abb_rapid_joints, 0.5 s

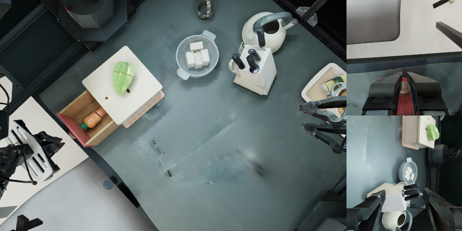R joints -38 -25 36 47 52 29, 90 -131 254, -18 74 -65, 2 67 75, 55. L joints -59 24 2 7 73 32, -329 233 66, 20 -1 -98, 8 100 0, 6. Camera -123 10 713, 9 9 -99, 70 -72 0
T_ROB_R: MoveAbsJ [-37.6,-24.8,36.3,46.8,52.3,28.7], vmax, fine, tool0;
T_ROB_R: g_MoveTo 54.9;
T_ROB_L: MoveAbsJ [-58.8,23.7,2.1,7.3,73.4,32.3], vmax, fine, tool0;
T_ROB_L: g_MoveTo 6.1;

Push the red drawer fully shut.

T_ROB_R: g_MoveTo 55.6;
T_ROB_L: MoveAbsJ [-58.8,24.5,2.8,7.9,71.9,31.6], vmax, fine, tool0;
